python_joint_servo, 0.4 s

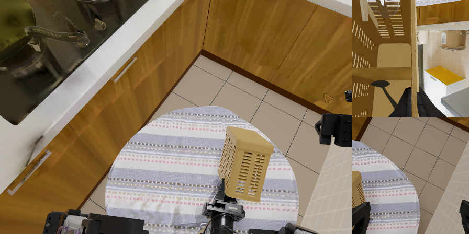R joints -14 74 91 -80 -5 -12, 271 -363 302, 46 -2 -89, -2 -100 2, 90. L joints -93 124 86 -41 -78 105, 145 -115 149, 97 -9 -21, 10 99 6, 4. Camera 31 13 854, 40 3 -92, 7 -100 0
right.servo_j([-0.245, 1.297, 1.584, -1.389, -0.087, -0.213])
right.gripper.move(0.090)
left.servo_j([-1.620, 2.156, 1.507, -0.720, -1.355, 1.835])
left.gripper.move(0.004)

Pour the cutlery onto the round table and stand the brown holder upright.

left.servo_j([-1.503, 2.306, 1.754, -0.916, -1.419, 1.862])
left.gripper.move(0.000)
